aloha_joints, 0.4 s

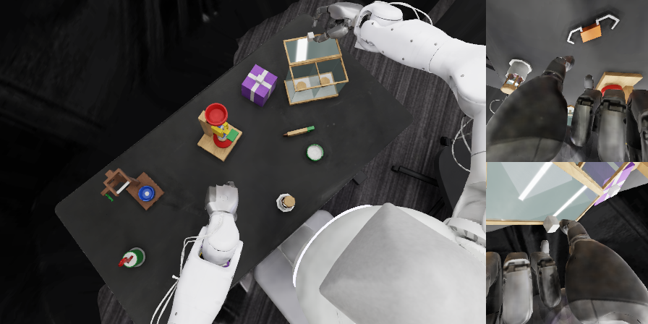R joints 92 -55 -34 50 -44 -3 4, 600 -485 158, 33 37 -87, -74 67 1, 37, tips -47 -73 200, -45 -119 199, -22 -77 98, -3 -78 93, 16 -85 82. L joints 89 -51 -26 109 -111 8 -17, 411 93 97, 13 -1 -99, 86 -49 12, 34, tips -50 71 198, -50 112 197, -28 75 100, -8 77 94, 9 86 86. Camera 335 103 996, 14 -13 -98, -69 -72 0
[1.549, -0.898, -0.459, 1.908, -1.940, 0.137, -0.288, 0.36, -0.050, 0.071, 0.198, -0.050, 0.112, 0.197, -0.028, 0.075, 0.100, -0.008, 0.077, 0.094, 0.009, 0.086, 0.086, 1.611, -0.966, -0.600, 0.867, -0.775, -0.049, 0.063, 0.39, -0.047, -0.073, 0.200, -0.045, -0.119, 0.199, -0.022, -0.077, 0.098, -0.003, -0.078, 0.093, 0.016, -0.085, 0.082]

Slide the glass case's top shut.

[1.549, -0.898, -0.459, 1.908, -1.940, 0.137, -0.288, 0.38, -0.049, 0.071, 0.198, -0.049, 0.111, 0.197, -0.028, 0.075, 0.100, -0.008, 0.077, 0.094, 0.009, 0.086, 0.086, 1.545, -0.903, -0.588, 0.808, -0.745, -0.087, 0.070, 0.28, -0.046, -0.076, 0.199, -0.045, -0.117, 0.199, -0.022, -0.077, 0.098, -0.003, -0.078, 0.093, 0.016, -0.085, 0.082]
